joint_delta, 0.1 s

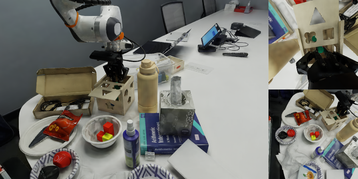R joints 15 34 6 -99 -7 129 16, 608 217 111, -7 -6 -100, -14 99 -5, 30. Camera 69 -349 558, 65 55 -53, 63 -78 -4

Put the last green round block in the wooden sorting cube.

R508497490478486533518471
